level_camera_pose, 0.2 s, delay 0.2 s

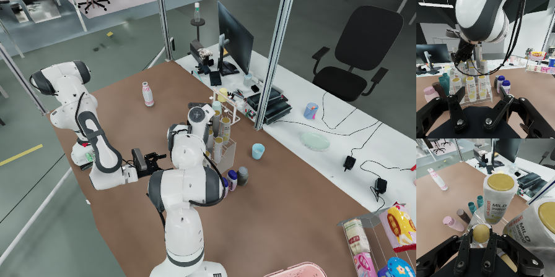R -40 977 947, 2 79 62, 100 0 -3, 40. L -187 971 684, 87 22 45, 46 0 -89, 87. Camera 1262, 0 76 65, 100 0 0
R490744487502579562600500497040 L453743421587522545546500411087

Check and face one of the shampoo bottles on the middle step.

R490731487500579562600500500000 L453743421587522545546500411088
